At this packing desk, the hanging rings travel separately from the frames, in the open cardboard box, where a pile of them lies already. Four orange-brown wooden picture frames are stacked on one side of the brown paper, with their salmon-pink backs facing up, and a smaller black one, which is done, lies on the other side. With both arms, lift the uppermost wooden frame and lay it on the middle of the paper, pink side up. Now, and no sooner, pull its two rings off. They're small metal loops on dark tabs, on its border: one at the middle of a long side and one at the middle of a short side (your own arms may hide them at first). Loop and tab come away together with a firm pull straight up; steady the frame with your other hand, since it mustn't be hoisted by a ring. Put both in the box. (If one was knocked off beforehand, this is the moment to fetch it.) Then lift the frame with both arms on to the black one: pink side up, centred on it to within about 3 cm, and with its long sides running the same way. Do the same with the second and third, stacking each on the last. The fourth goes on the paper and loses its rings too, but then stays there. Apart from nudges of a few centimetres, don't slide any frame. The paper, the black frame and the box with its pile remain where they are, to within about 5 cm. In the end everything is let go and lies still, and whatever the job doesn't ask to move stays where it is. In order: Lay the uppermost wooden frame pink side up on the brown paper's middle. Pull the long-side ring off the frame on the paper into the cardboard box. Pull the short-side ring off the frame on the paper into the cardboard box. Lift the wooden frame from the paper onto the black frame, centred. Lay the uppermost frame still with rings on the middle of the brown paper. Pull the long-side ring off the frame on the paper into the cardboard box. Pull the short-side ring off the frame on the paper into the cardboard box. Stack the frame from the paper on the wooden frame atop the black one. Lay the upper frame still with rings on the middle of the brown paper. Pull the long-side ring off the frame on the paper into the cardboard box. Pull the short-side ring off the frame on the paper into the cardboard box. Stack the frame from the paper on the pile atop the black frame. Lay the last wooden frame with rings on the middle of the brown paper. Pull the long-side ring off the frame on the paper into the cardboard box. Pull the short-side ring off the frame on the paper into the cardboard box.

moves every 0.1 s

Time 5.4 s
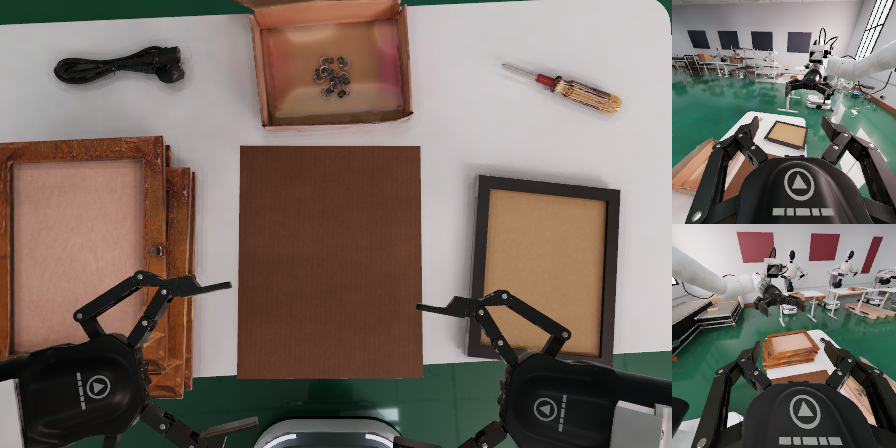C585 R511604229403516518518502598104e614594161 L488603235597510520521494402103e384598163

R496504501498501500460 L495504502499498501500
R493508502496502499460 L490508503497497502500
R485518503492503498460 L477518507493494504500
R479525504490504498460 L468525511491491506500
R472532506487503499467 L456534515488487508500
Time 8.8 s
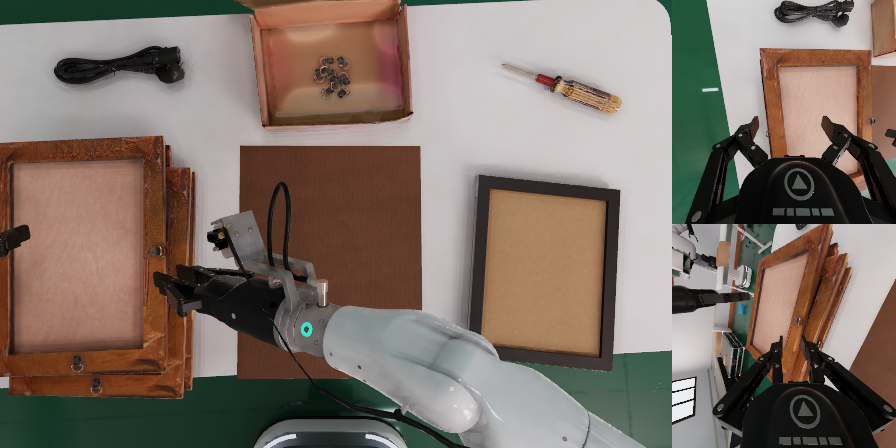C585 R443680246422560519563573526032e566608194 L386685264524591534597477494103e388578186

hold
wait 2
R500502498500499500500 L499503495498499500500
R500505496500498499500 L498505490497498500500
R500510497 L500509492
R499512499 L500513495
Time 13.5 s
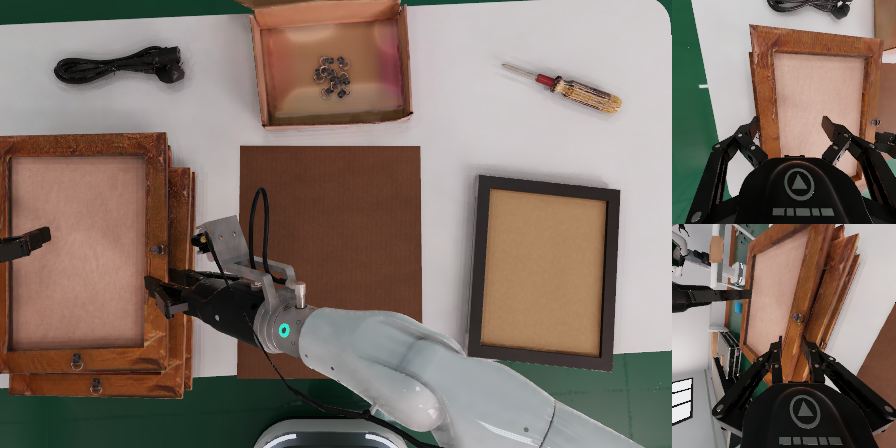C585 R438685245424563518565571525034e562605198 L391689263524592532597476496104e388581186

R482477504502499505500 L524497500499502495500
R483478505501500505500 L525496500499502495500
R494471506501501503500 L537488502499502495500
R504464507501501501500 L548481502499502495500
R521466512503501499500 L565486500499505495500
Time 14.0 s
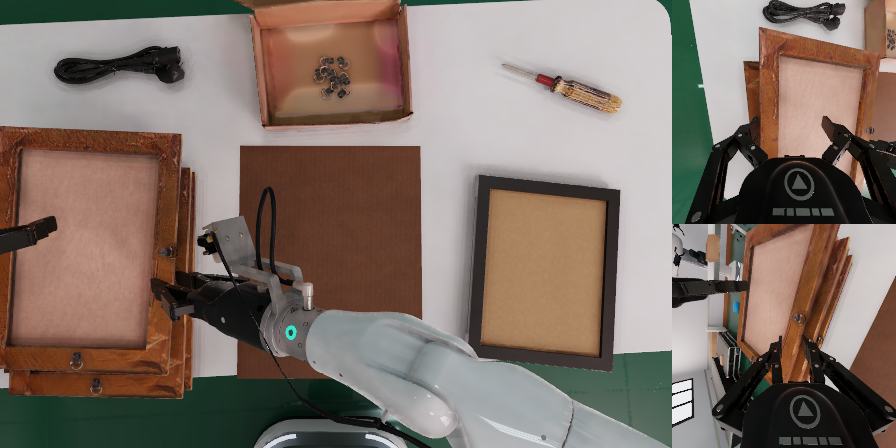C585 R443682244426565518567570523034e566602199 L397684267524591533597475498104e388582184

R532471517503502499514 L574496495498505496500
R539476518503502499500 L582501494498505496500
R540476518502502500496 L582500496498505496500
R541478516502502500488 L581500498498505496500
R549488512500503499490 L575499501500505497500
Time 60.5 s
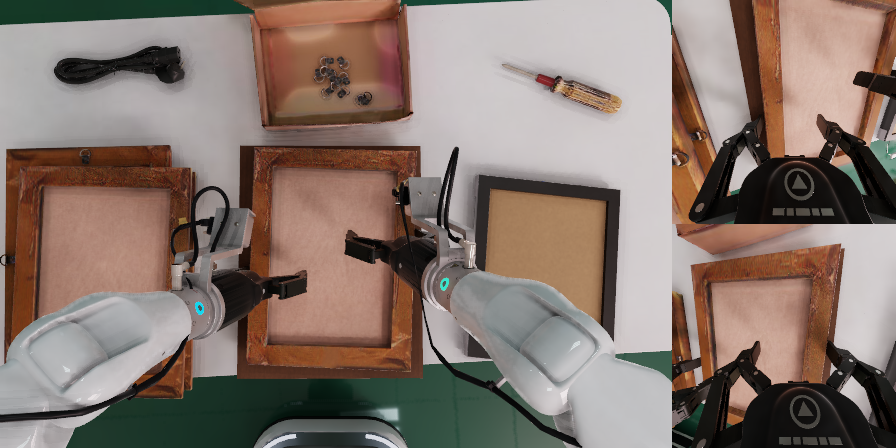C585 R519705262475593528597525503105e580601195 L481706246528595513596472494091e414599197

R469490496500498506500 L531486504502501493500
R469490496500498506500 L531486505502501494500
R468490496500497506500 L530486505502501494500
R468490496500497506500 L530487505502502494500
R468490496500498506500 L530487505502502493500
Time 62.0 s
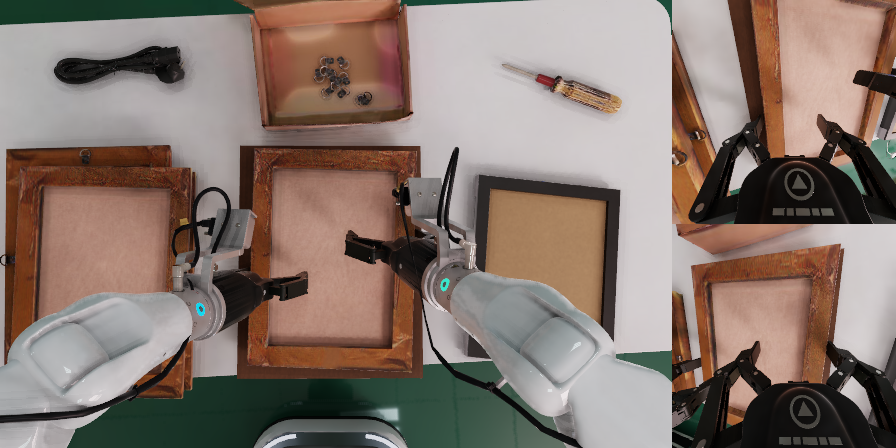C585 R520705262475593528597525503105e581600195 L481706245529595513596472494091e415599197

R468490497500498506500 L530486506502501493500
R473476497500497507500 L539471508502501493500
R478462498500497507500 L547457510502501492500
R500462502501498507500 L568456510504503492500
R518470501501499506500 L584463507504503491500
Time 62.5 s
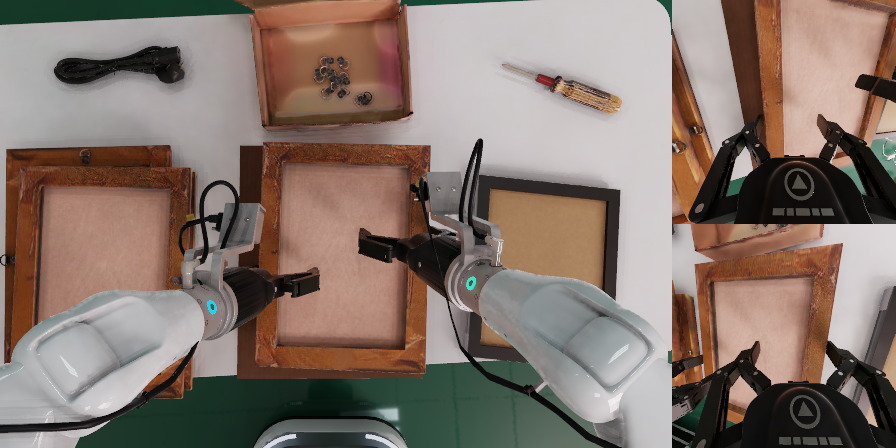C585 R527697262474592528596526504106e587596194 L488698247528595513596472496092e418597200

R531483497500500505500 L594472501504505491490
R532488495500500505500 L592476499504505490490
R531492494500501506500 L589478498504505489490
R532495492500502506500 L587479497503505488484
R535496490500502506500 L586478495503505485474
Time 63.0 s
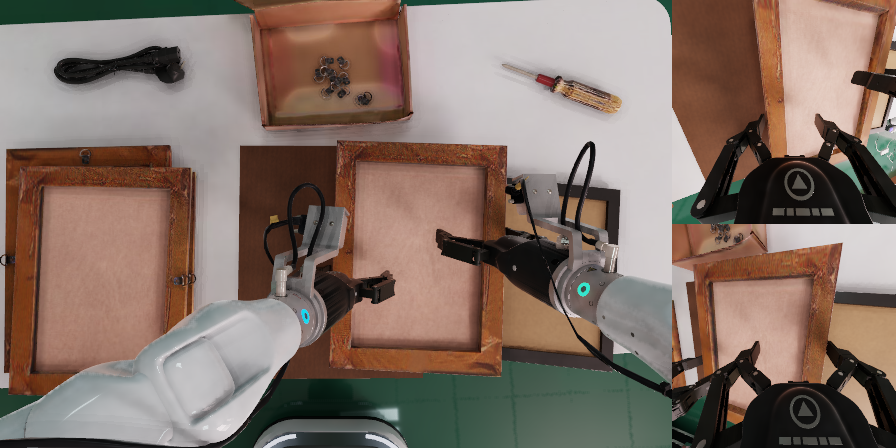C585 R552695262475592529597526503106e601591185 L512695246533593514594468491085e433598204

R536496488499501505500 L585477493504505484477e518504500
R535496487499502505500 L583476492504505482474e512506498
R533496488499502505500 L583474491504506480481
R534497487499501506500 L582474491503506477477
R532498486499500506500 L581475489502506476483
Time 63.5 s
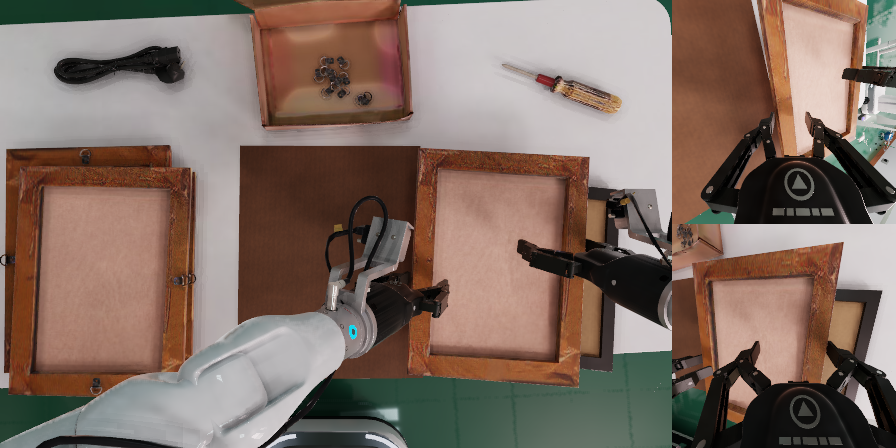C585 R582695257476592530597525501106e611587175 L537694242551584515585451482055e437603202

R528498487499501506500 L575476491501504476481
R522498489499500506500 L570477491501503477486
R505505493499500506500 L555486494500502480487
R489510498499499507500 L540494497500501484491
R473509502500498507500 L525495502499499489493
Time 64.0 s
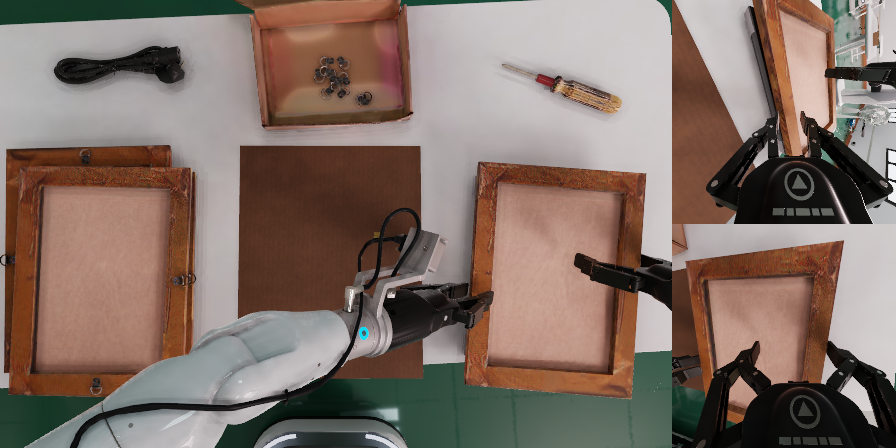C585 R605700252477592530597525499106e611586175 L557697238573567511567431475038e438609197

R466504503500498507500e493509505 L519491503499498492494
R466501504501497506500 L518487503500499493495
R467501502500497506500 L520485501500499493495
R480501501500498504500 L514489500499499496505
R492499503500500501500 L507494500500499498500
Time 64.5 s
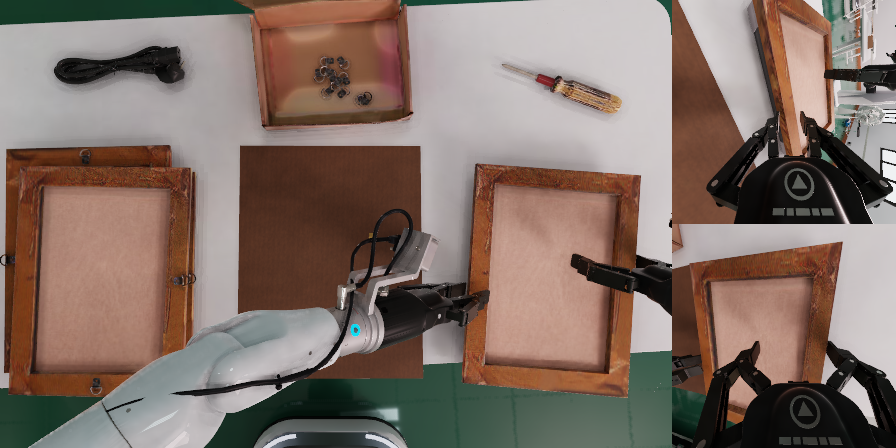C585 R605702252476592530597525498106e610588176 L557699238575565511566429475037e438609197

R501498502500500500500 L499497501500500499500
R510498500500499499500 L492500501500500500500
R509488501 L491492501
R505478503 L491484500
R505476503501500500514 L494479504
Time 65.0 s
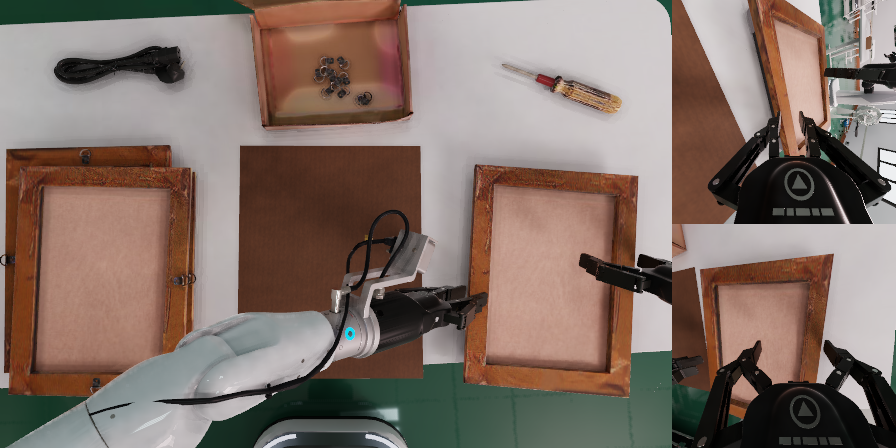C585 R607698252476592530597525499102e611586176 L556694237575565511565428476033e434607198

R508479501 L494482505
R505487500 L495491503
R503494501 L496498502
R502498501 L497502501
L498501500
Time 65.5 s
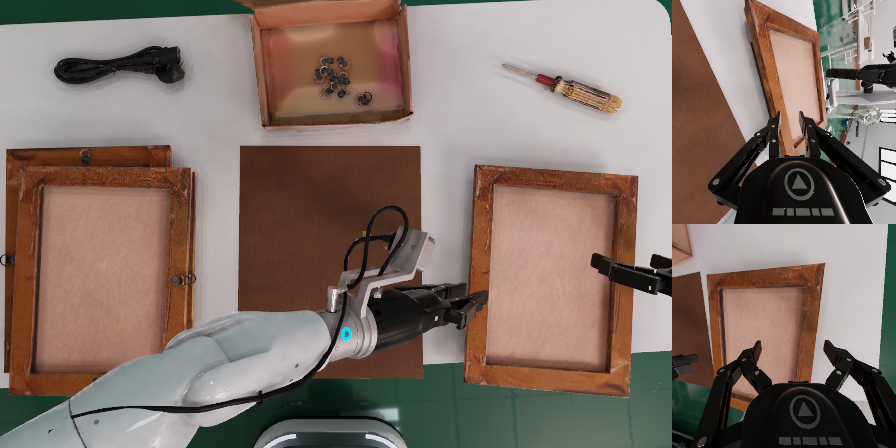C585 R609694252477592530597525498102e613583175 L554691238575565511565429475033e432605199

L498501500
L498501500
L499501501
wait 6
R489490499500500501500 L486495501500500501500
R479481497499499503500 L473490503500499503500
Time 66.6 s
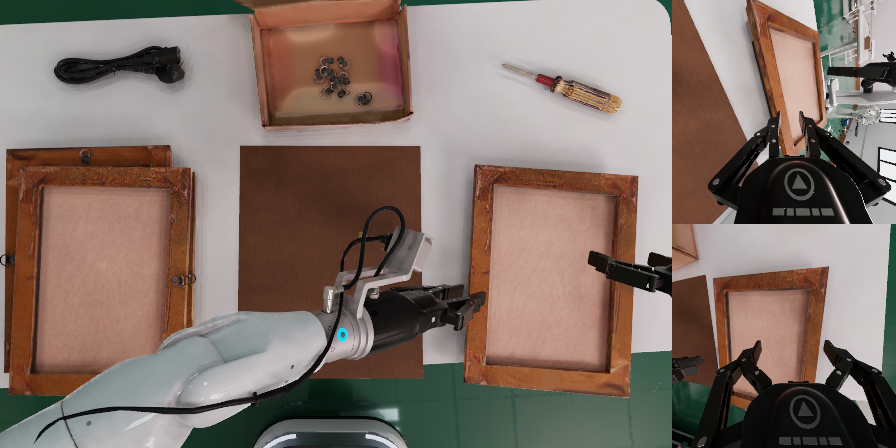C585 R605691252475592530596526498102e613583174 L552689238575566511566429476033e429603199

R464475494499498504460 L451490508501498505540
R454473494499499505460 L439491510502498506540
R443482493499496506460 L429497512501497507540
R442494490498497506460 L428501511501497508538
R436499490498497506469 L429501511500497507527
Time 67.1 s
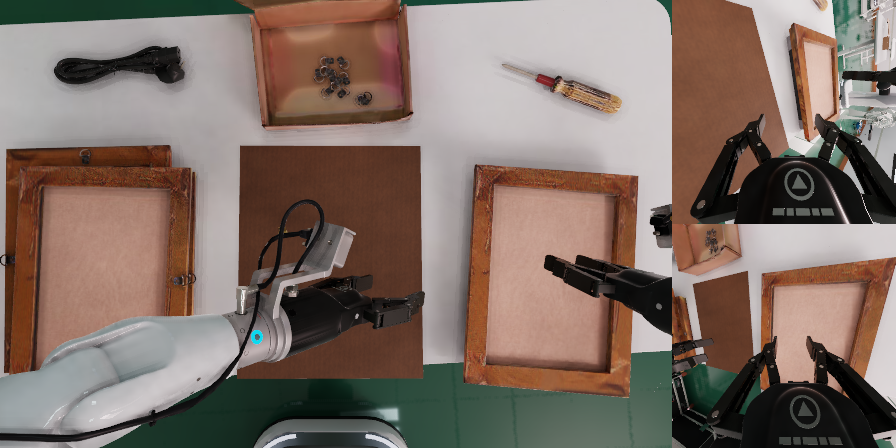C585 R579682250466590527593536500045e615582171 L523686241567573513574436477091e410594197

R433501491498497506480 L430500511501497507515
R434502491498497506493 L430500511500496507500
R433501492498497506500 L431500509500497507500
R432500492498497506500 L431500510500496506500
R431500492499496506500 L430501510500496507500
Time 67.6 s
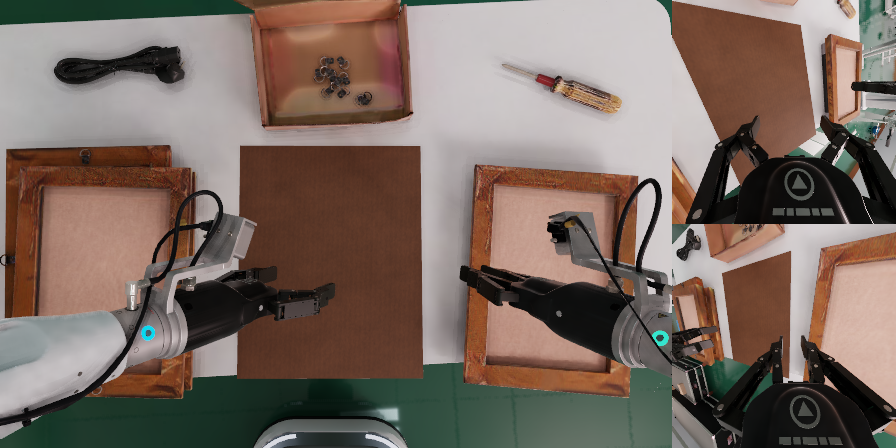C585 R547682246456587523589545501032e611587175 L490686244558580516581445480101e395586190

R430500492498496507500 L429501509500496507500
R430500491497496508500 L431499509500496507500
R430499492497495508500 L430500509500495507500
R429498493497495507500 L431500509500496506500
R429498493497497507500 L431500509500496506500
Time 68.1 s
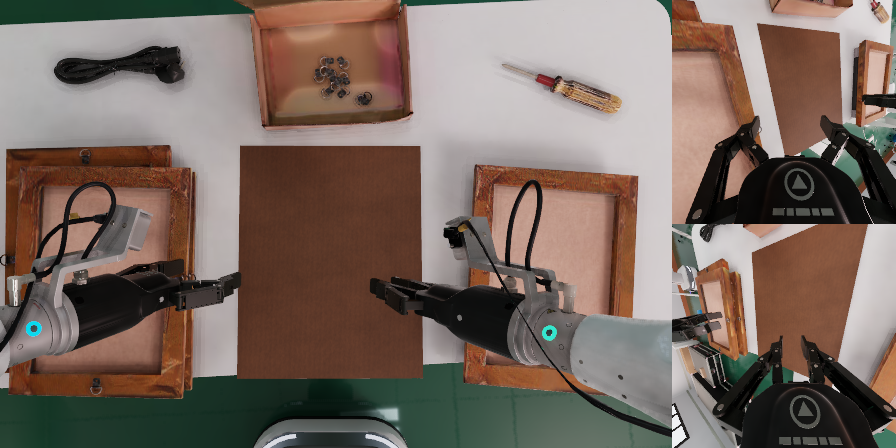C585 R515682242445582515583555503032e601594183 L457687248548586519588455483101e386580183

R428496495498497507500 L432500508500496507500
R428496493498497507500 L433499507500496507500
R428497492499497507500 L433499508500496506500
R429497492500497507500 L433499508500496506500
R429498489499498506500 L434499507500496506500
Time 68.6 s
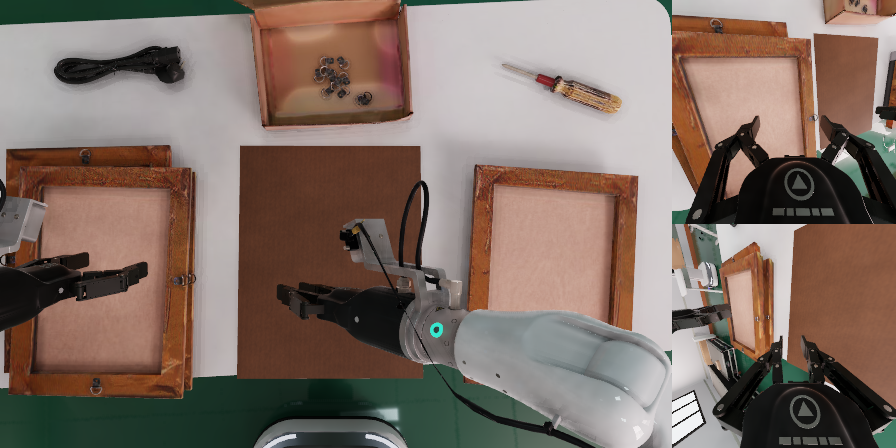C585 R483681240437576512577563504032e585601191 L424687251537591521593466487101e383576180

R429498489499499506500 L435498508500497506500
R427497490500498507500 L435499508500496506500
R433500489499498506500 L443501508500496505500
R438502489498498506500 L448504507500497505500
R458510492498498504500 L469512505500498503500
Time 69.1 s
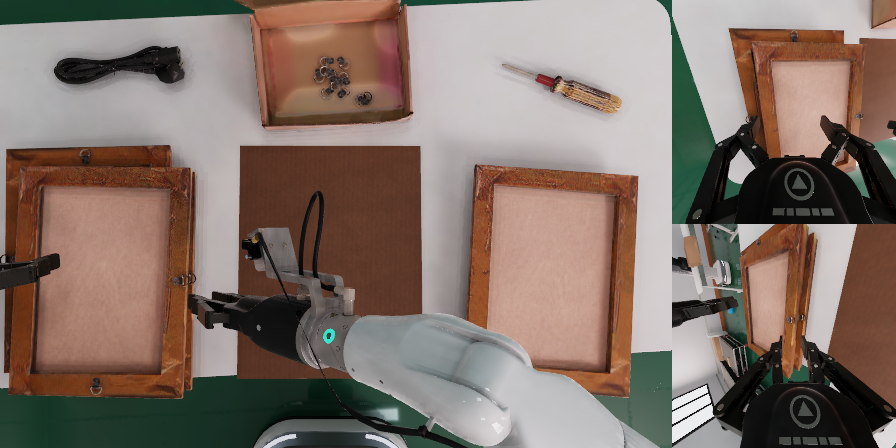C585 R453682237430571510571570505032e568608194 L394688254526594523596475491101e386575185

R477519493499499503500 L488519503
R492515495 L500515500
R497507494e500500500 L501508498
R498500498e502496503 L502502500
R501499502
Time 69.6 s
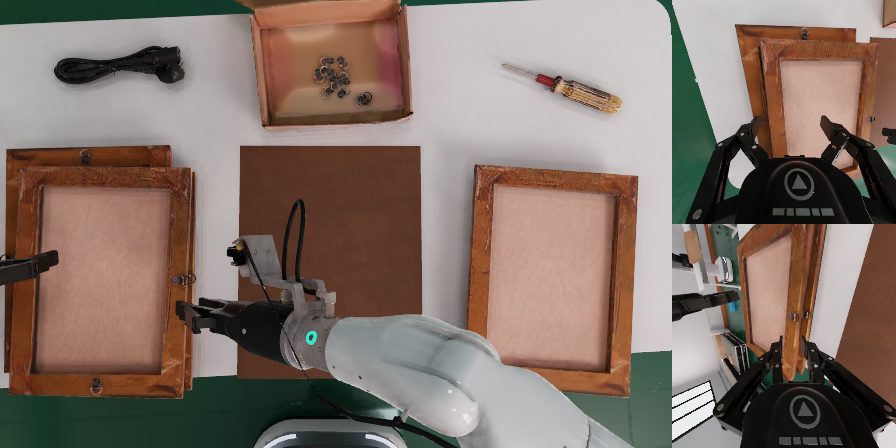C585 R449687235429570509570571505032e565609193 L392692255526594523597475492101e389577189

R501498503
hold
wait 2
R497502500501500501500 L496504498500499500500
R494504499502499502500 L493506497501499500500
R495510497 L495509498e496506493
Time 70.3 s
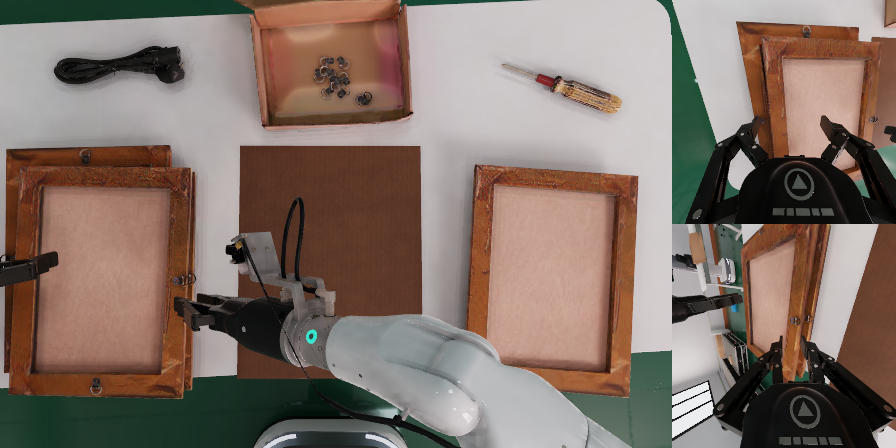C585 R448687236428568510569572508032e565610193 L391693255526593524597475492101e389578188

R495512496 L498511498
R492512497e495500502 L504513499e499507496
R490512497e493499503 L507514499e500507496
R490510500 L509512499
R488506502 L509510498
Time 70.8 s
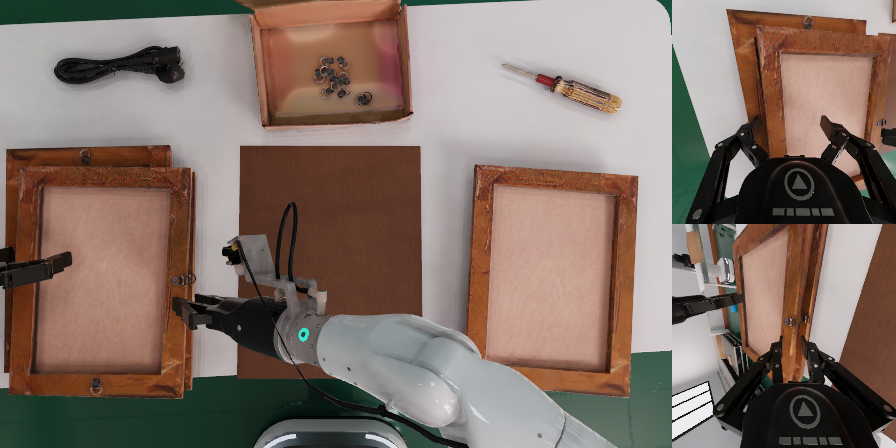C585 R445693236428568510569572507032e562611193 L395699255526593524597475492101e389581187

R487502499 L509505498
R488498498 L508502497500501499500
R490494500500500502500 L509500497
R489490503501500503500 L514499498499501497500
R487486504500501504500 L519497498499502496500e503501503
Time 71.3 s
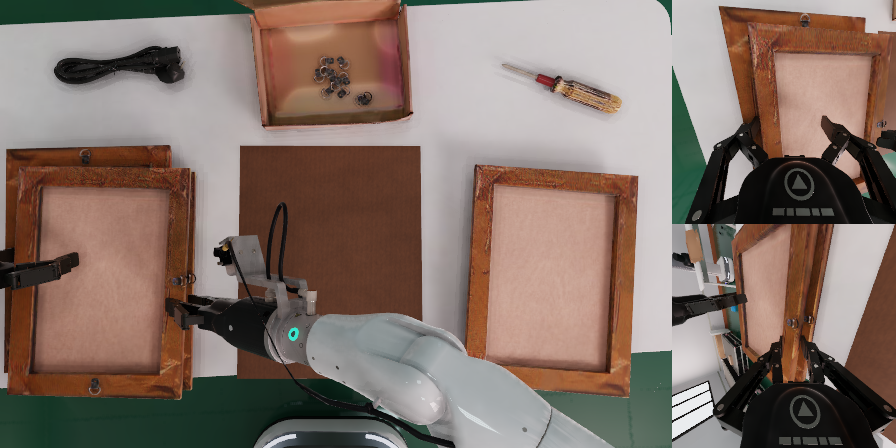C585 R443694235428568510569572507032e560610194 L396700254526593525597475492102e388582185

R484481505501501505500 L525496499499502495500
R482473506501501503500 L527489499499503495500
R479465506 L528482500500503495500
R479466508504500503500 L525485500500502495500
R479472508503500505500 L524491499500503496500
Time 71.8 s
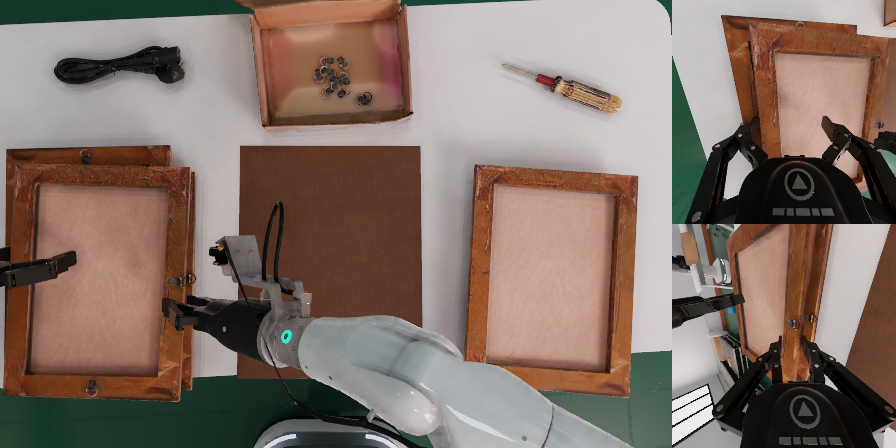C585 R443691235430570510571570505035e561606197 L397696255526593525596475493104e387580184

R479477506503499505507 L525495498499503496500
R480477506502500505500 L525495499499503495500
R479476506502500506500 L525496499499502495500
R479477505502500506500 L525496500499502495500
R480478506501501506500 L526495500500503495500
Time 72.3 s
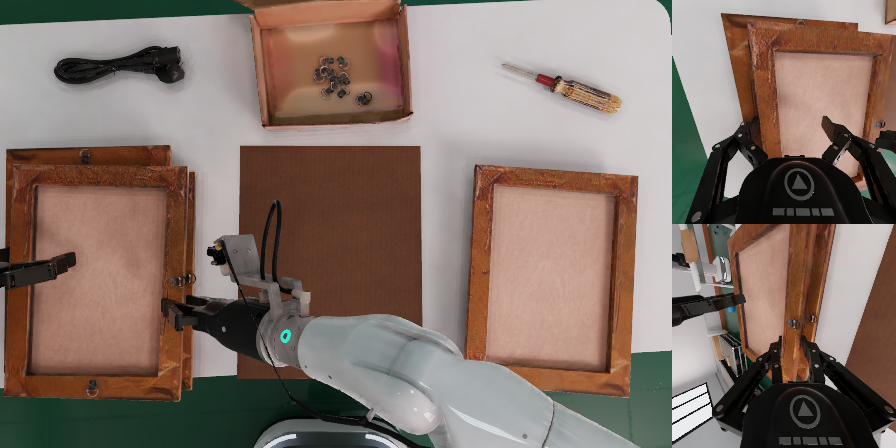C585 R443691235430570510571570506035e561605198 L396697255526593524596475492104e387580184

R480479505501501506500 L526495500500502495500
R480479505502501505500 L526495500500502495500
R480478505502501505500 L525496499499503495500
R479478505502500506500 L525496499499503495500
R480479506502500506500 L526495500499502495500e501501501
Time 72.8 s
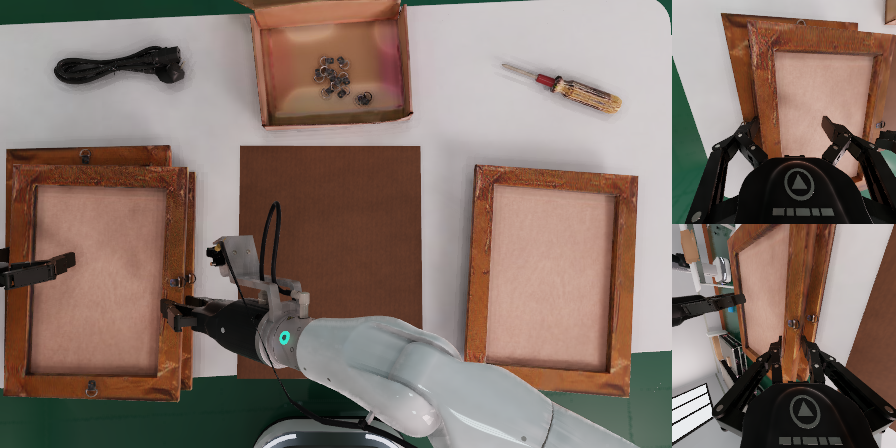C585 R443690235430571510571570506035e561605198 L396697254527593524596474492104e387580185

R481479506501500506500 L526495500500502496500
R480479505501500506500 L526496499500502496500
R480478505501501505500 L525496498500503495500
R479478504502501505500 L524497497499503495500
R479478504502500505500 L525496498499502495500
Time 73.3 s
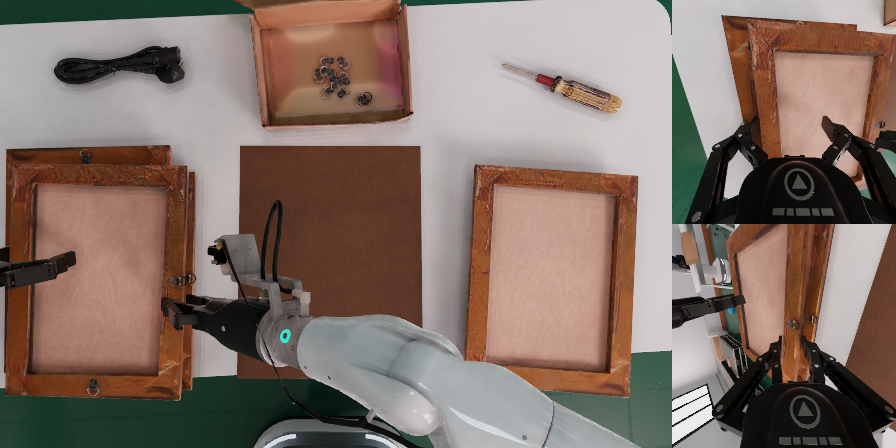C585 R443690236430571510571570505035e561605198 L396696255526593525596475492104e386580183

R480479504502500506500 L526496499499502495500
R488470506502500502514 L539488499499503495500
R495461507501501499500 L552480500499503495500
R510464513503500494500 L568482502500504495500
R520471515503499492491 L575489502499503495500
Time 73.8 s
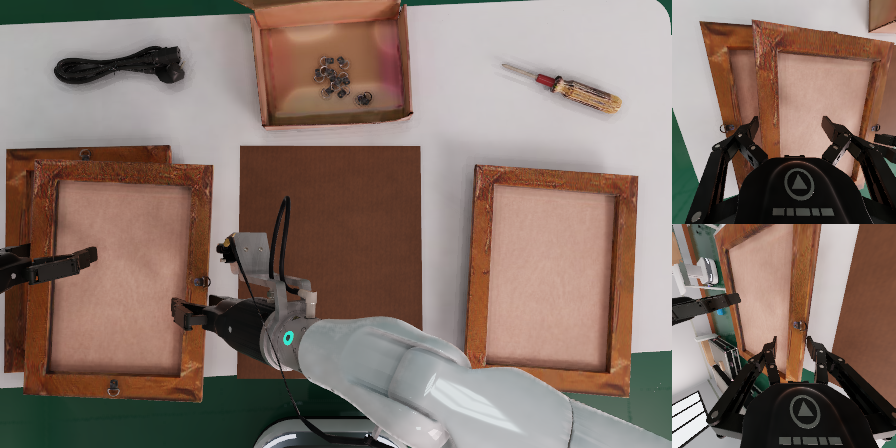C585 R450687236437577510577563502052e563599202 L406693256527593525596474494104e384578181

R525477515503499492500 L582494501499504495500
R523478515503500493500 L583494502500505496500
R522480515503500494510 L587493503500505495500
R521480515502499495511 L588492503500505495500
R520481514502499497516 L590492503500505494500
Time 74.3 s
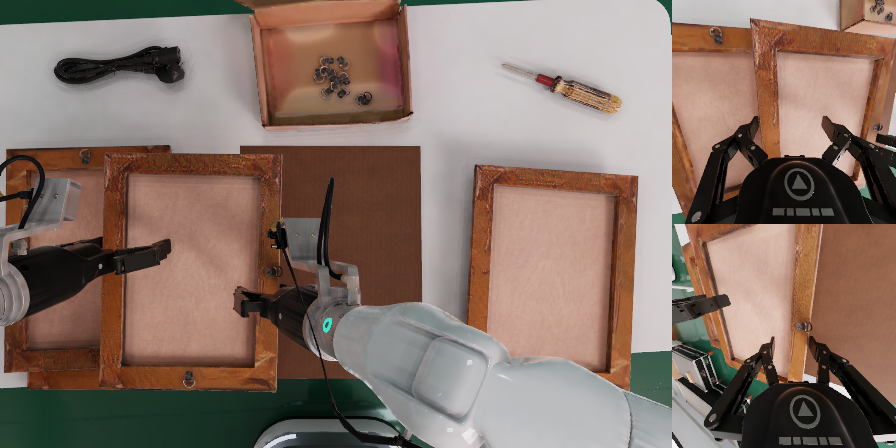C585 R477687240458590509591542502062e567587207 L434693259526594524596474495104e389579187

R521484514502500498508 L589491503500505494500
R521486513502500499511 L590491502500504494495
R522487512502500500506 L591490501500504495505
R522487512502499501509 L592489500501505494500
R523487512502499502500e523488495 L593489499501506494500e538511524
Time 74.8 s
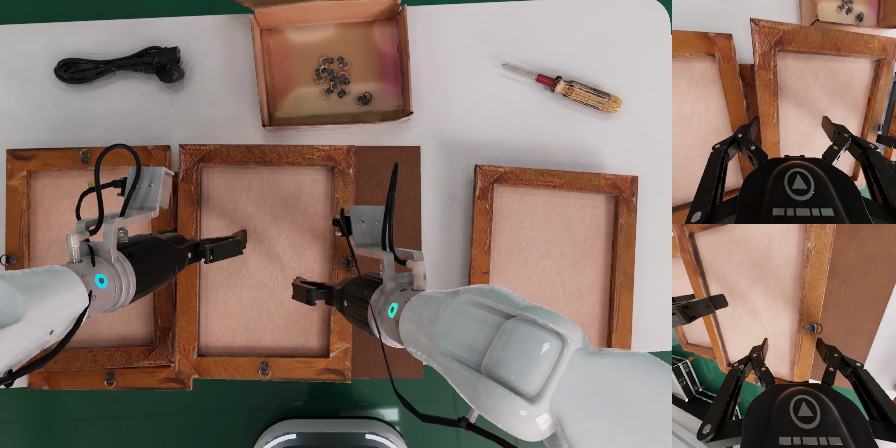C585 R500688243468594509595532502084e576583206 L461693262526594524596474496104e401581198

R522494512502500503506 L592495497500505494500e542515522
R522500514503501503500 L592502495500504494500
R507513512503501505500 L577516492499504493500
R493523509502500505500 L563526491499504493500
R478522506502500506500 L549524491499502493500
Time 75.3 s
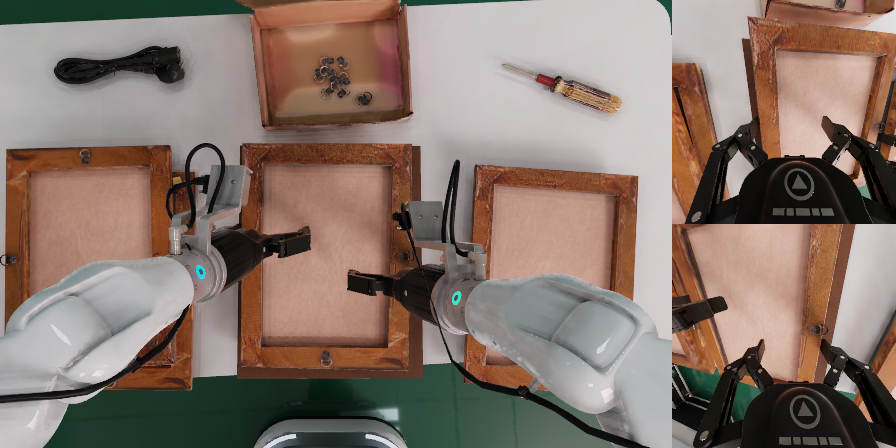C585 R519699245473596510596527500093e584584202 L481702263527593523596474494104e416589204

R471516504502500506500 L543518491500503494500
R466506505502499507500 L538508493500503494500
R465499506502498507514 L538501494500502493500
R465493508503499507500 L537496495500502493500
R465491507503499507496 L535495495500502494500
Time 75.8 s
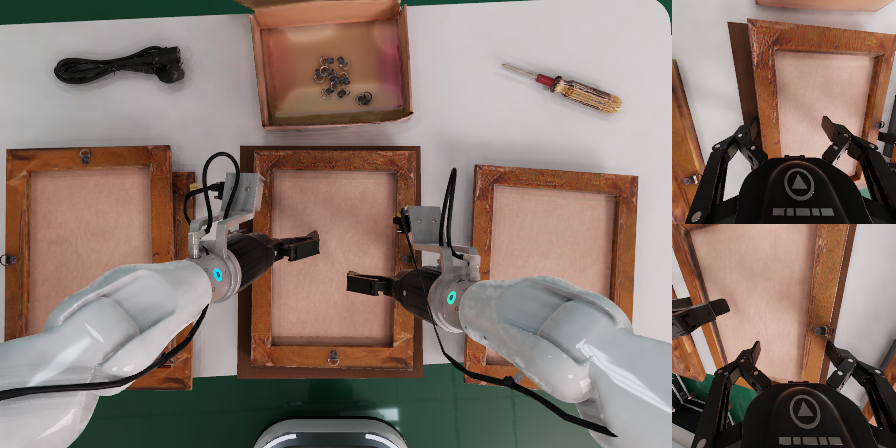C585 R519706245473596510596527500105e583589201 L484709262527593523596473494104e419593203

R479495504502498504489 L520496498500501497500
R492499501501498501488 L507498501501501499500
R501500500500499500492 L498499502501501500500
R509501499500500499495 L489500503501500501500
R508494500 L490485502500500500500
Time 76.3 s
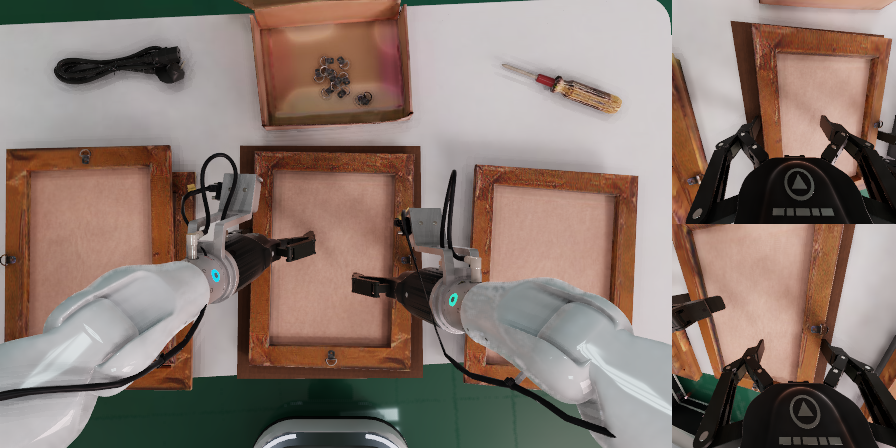C585 R521706244474596509597526501094e583588201 L482709261527594523596474493100e418593202

R507488500 L492471501
R508481504500500498460 L516468493498502491490
R509476507500500496460 L537474482495503483461
R512480516500501491460 L538488478494502483463
R514487521499500487475 L531499480494501486476
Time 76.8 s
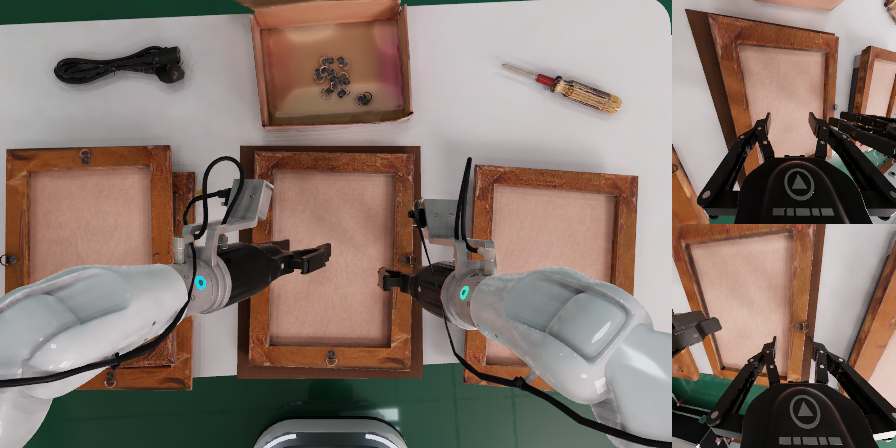C585 R528699247484598508599516499050e581582204 L495698255546588516589455490064e412591201

R510492522499499487488 L516510487496500492493
R505494519499499489495 L504516495498499497500
R502500513500500492500 L499513497
R500505509500500494500 L499508498499500501500
R499509503499499497500 L497505498
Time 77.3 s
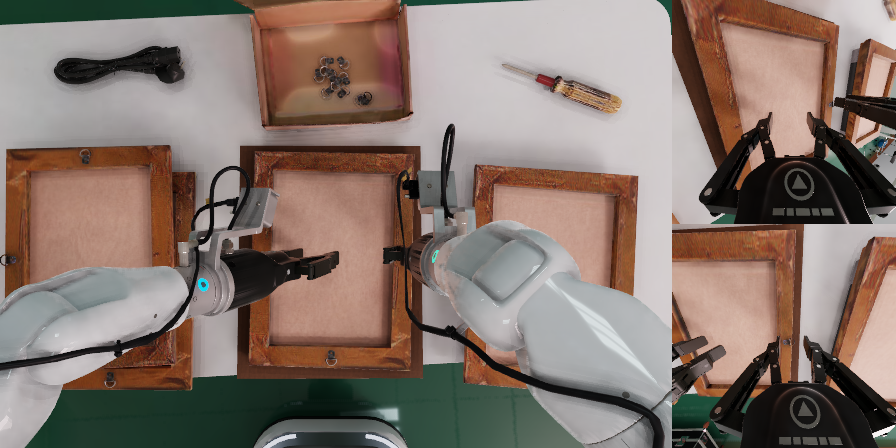C585 R532699254499600507600501498042e566579211 L497702253550586514587451492061e413595199

R497511500 L496506497
R497508498 L495506497
R498505497 L495506497
R499502498 L496506497
R498502498 L495506497
R499502498 L495506497
R499502498 L496506497
R499502498 L496506497
R499502498 L495506497
R499502498 L495506497
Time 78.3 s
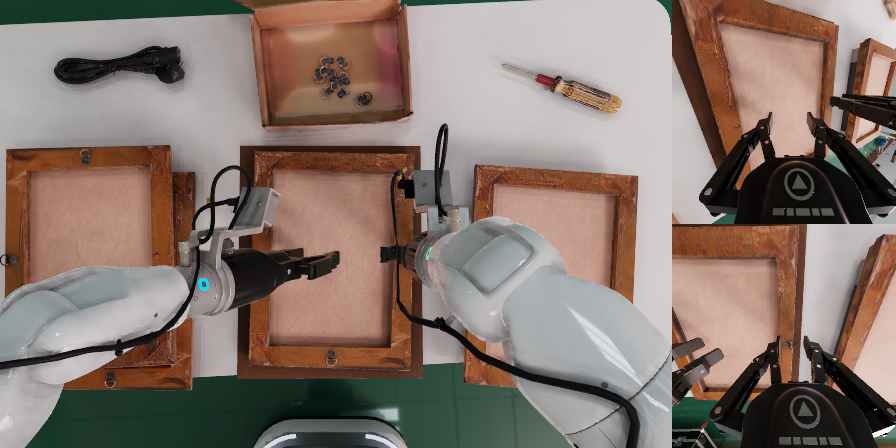C585 R532701254500600507600500499042e563580211 L497702253550586514587451492061e413595199

L495506497
L496506497
L496506497
L495506497
R499500497 L495506497
R498501495 L495506497
R499501493 L496506497
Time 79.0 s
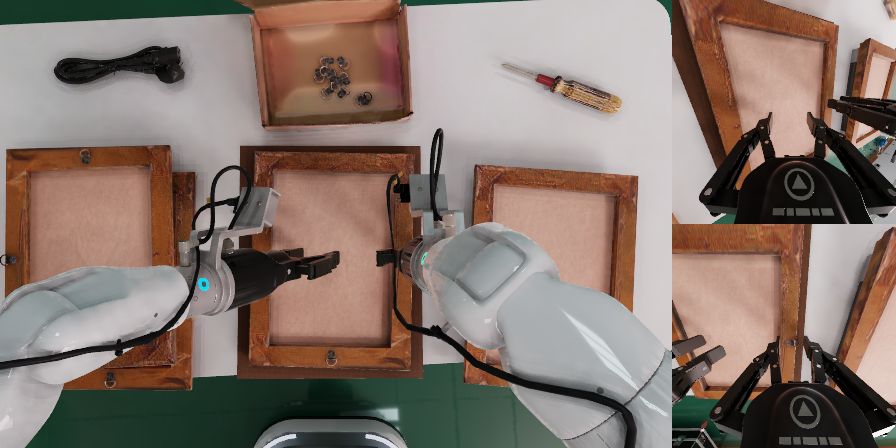C585 R530701253499600507600501499042e564580211 L497702253550586514587451492061e413595199

R501501494 L496506497
R502502495500500499493 L495506497
R503504496500501499493 L495506497
R502504497500500500495 L495506497
R501503499 L496506497
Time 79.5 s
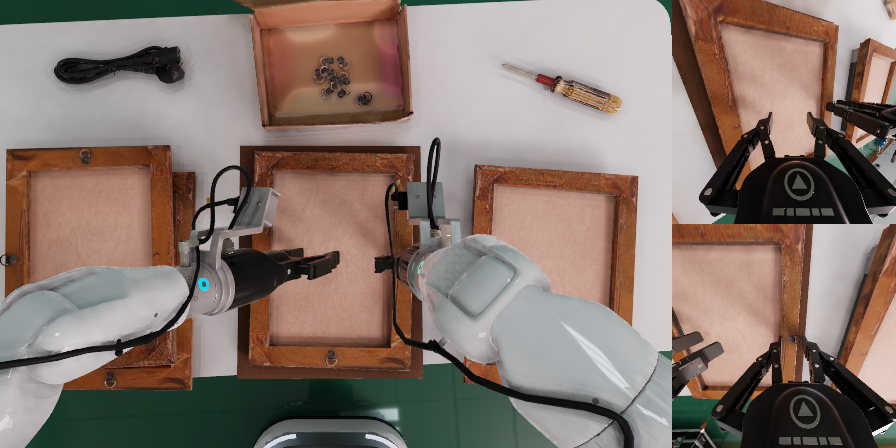C585 R530703251500600507600500499035e565581210 L497702253550586514587451492061e413595199

R502502500 L496506497
R502502500 L495506497
R503502501 L495506497
R503502501 L495506497
R502502500 L496506497
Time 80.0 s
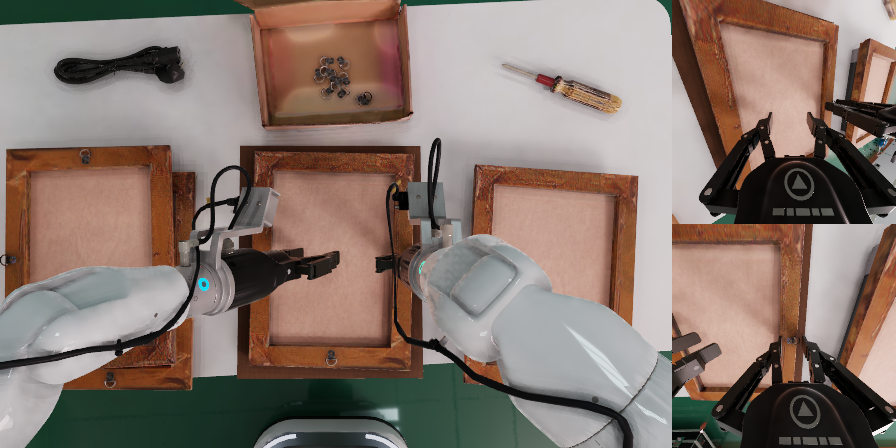C585 R530703251500600507600500499035e565582210 L497702253550586514587451492061e413595199

L496506497
R500500500 L495506497
L495506497
L495506497
L495506497
R500500500500500500465 L496506497
R500500500500500500465 L496506497
R499500500500500500475 L495506497
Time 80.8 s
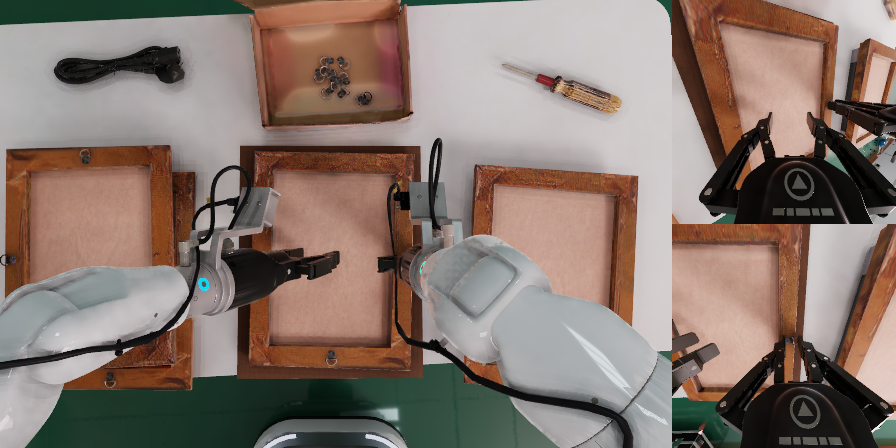C585 R531703251501600507600500499023e565581210 L497702253550586514587451492060e413595199

R498498500500500501478 L495506497
R498498500500500501478 L495506497
R498498500500500501478 L495506497
R497497500 L495506497
R497495500 L495506497
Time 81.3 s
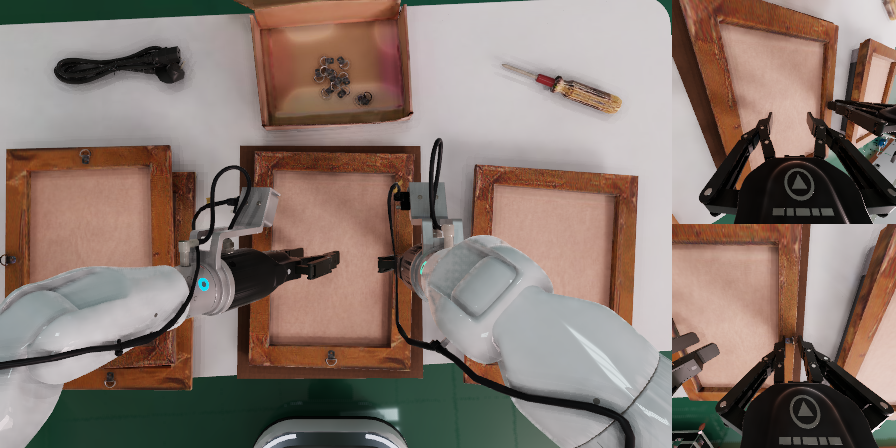C585 R531703251500600507600500499023e565581210 L497702253550586514587451492060e413595199

R497494501 L495506497
R497493501 L495506497
R497491500 L495506497
R498490500 L495506497
R500488500 L495506497
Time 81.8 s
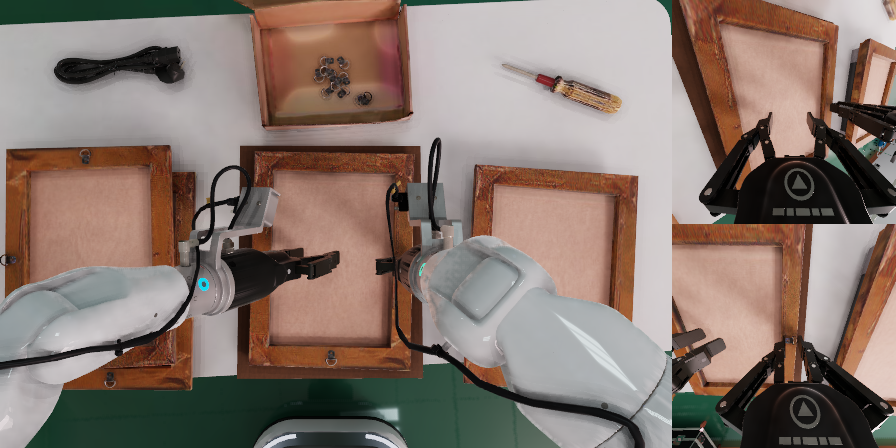C585 R530701250500600507600500499023e565580210 L497702253550586514587451492060e413595199

R502484502 L495506497
R501488503 L495506497
R501493504 L495506497
R501497502 L495506497
R501498502 L495506497
R500498502 L495506497
R500498502 L495506497
R500498502 L495506497
R500498502 L495506497
R500498502 L495506497
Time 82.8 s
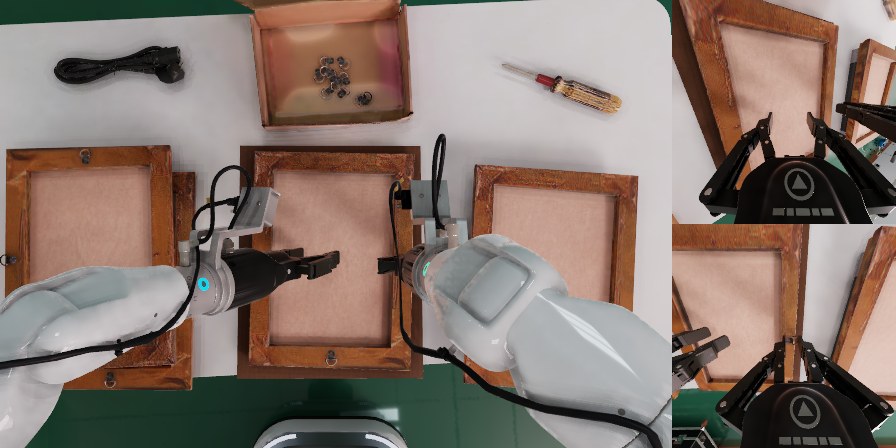C585 R530697251500600507600500499023e567578211 L497702253550586514587451492060e413595199

R501498501 L495506497
L495506497
L495506497
L495506497
L495506497
R497490514506499502490 L495506497
R494481528512497503490 L495506497
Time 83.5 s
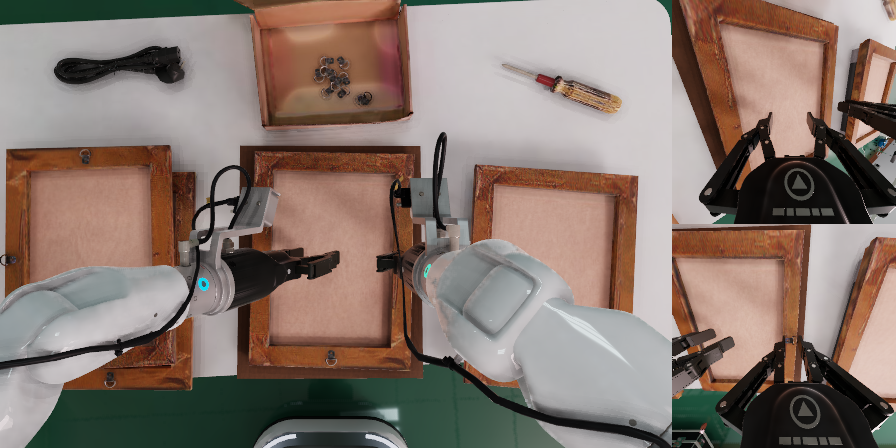C585 R529695254498599512600502500023e569578210 L497702253550586514587451492060e413595199

R493482550518496505490 L495506497
R492487562522496506490 L495506497
R492494563522496506490 L495506497
R491499559521495506490 L495506497
R491501559521495506490 L495506497
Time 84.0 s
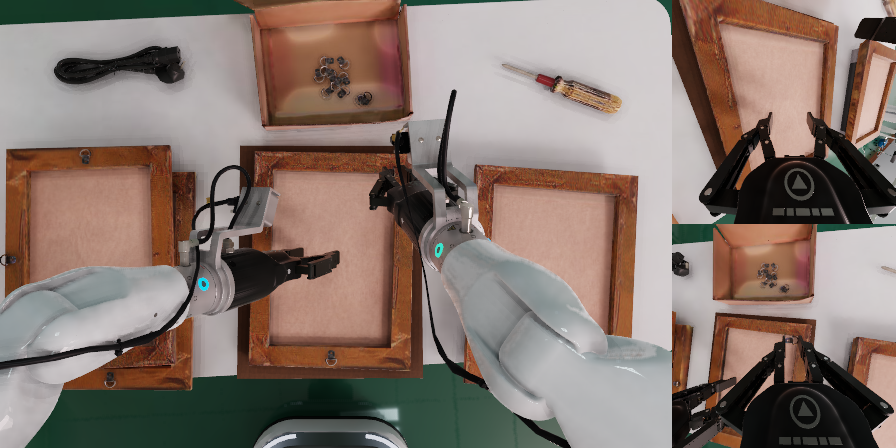C585 R523688283486588545599510510023e578580206 L497702253550585514587451492060e413595199

R490502557521495506490 L495506497
R491507553518496506490e498540482 L495506497
R490513549516496505490e487540484 L495506497
R489528533509498504490 L495506497
R484536520503498502490 L495506497
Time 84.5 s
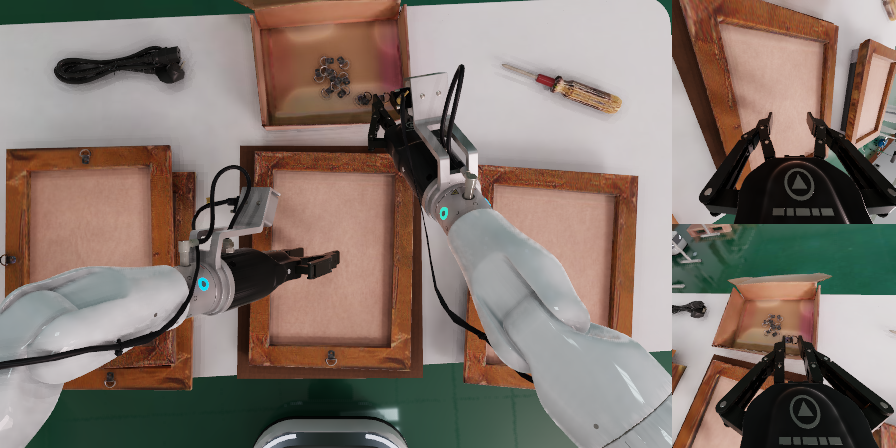C585 R520690312476568569597514520023e576596200 L497702253550585514587451492060e413595199

R483532515 L495506497
R481523511 L495506497
R485509511 L495506497
R489500507501500502514 L495506497
R493497503500500502514 L495506497
